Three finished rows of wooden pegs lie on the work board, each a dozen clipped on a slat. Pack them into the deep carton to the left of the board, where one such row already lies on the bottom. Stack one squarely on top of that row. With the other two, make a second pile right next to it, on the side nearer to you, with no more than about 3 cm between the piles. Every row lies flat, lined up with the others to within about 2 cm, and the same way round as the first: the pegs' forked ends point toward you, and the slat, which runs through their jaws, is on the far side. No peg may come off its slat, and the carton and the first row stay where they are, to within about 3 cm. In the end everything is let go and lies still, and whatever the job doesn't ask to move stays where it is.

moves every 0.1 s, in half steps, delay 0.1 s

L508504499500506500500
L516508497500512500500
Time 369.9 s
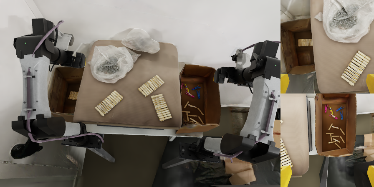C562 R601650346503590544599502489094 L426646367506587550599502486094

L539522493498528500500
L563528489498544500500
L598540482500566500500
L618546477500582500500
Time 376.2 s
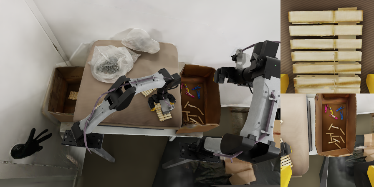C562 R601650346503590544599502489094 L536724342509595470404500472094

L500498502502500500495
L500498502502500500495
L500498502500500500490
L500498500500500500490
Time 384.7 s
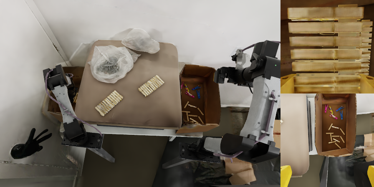C562 R601650346503590544599502489094 L370791391470595502512501599071

hold
hold
hold
hold
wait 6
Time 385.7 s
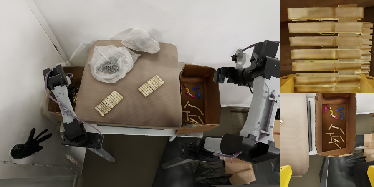C562 R601650346503590544599502489094 L370791391469595502512502599071

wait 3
L500510498
L498520494
L497552482
L499584466
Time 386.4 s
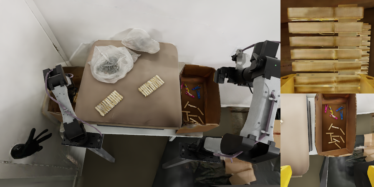C562 R601650346503590544599502489094 L369792391468595504512500599071

L499610458494500496500
L499616466
L495594490
L496572506
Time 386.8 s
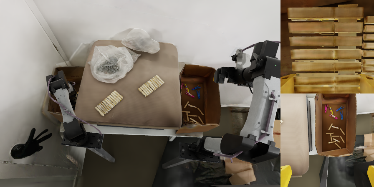C562 R601650346503590544599502489094 L369809383470595500511504599071

L497548516
L497534518
L499520514
L501512510
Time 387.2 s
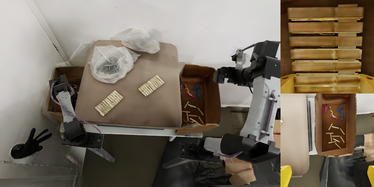C562 R601650346503590544599502489094 L368817384469595501512503599071

L501508508
L501508508
L502508506
L504506504
